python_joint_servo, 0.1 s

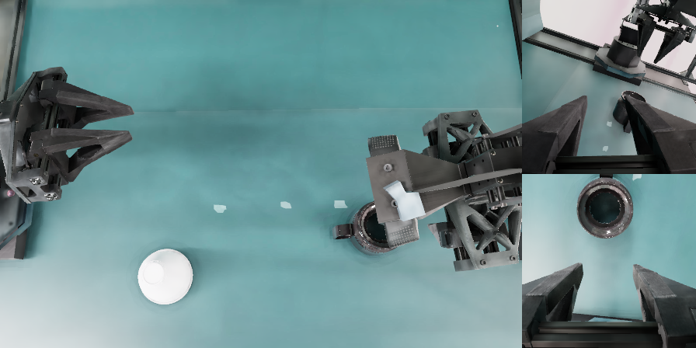R joints 8 -15 31 0 67 0, -38 -182 179, 0 12 -99, 99 14 2, 39. L joints 10 -32 78 4 -49 -21, 42 164 236, 14 -99 3, -94 -12 33, 29. Camera -139 5 690, 26 1 -97, 0 -100 -1
right.servo_j([0.143, -0.265, 0.545, -0.002, 1.178, -0.001])
right.gripper.move(0.039)
left.servo_j([0.174, -0.563, 1.366, 0.064, -0.850, -0.373])
left.gripper.move(0.029)

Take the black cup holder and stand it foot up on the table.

right.servo_j([0.142, -0.260, 0.553, -0.005, 1.173, 0.004])
right.gripper.move(0.040)
left.gripper.move(0.030)
